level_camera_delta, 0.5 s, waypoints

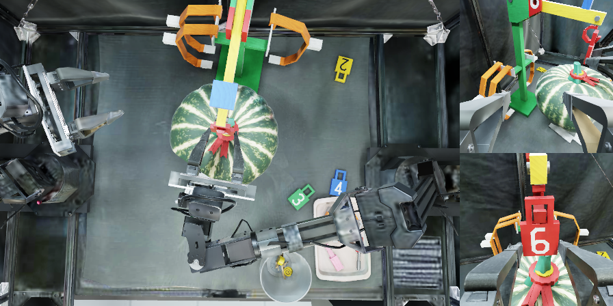R -15 543 79, 17 0 99, 99 2 -17, 41. L -212 520 148, 89 27 35, 37 0 -93, 62. Camera 853, 0 100 9, 100 0 0

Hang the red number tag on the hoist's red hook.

R502511517499500499489 L500500500500500500501
